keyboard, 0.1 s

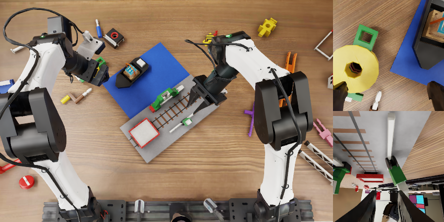R 72 808 272, -55 71 -45, 64 0 -77, 25. L -244 816 398, 23 95 21, 88 -11 -46, 89. Camera 890, -1 95 31, 100 1 0

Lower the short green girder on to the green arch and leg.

R> x1 L> a4 w1
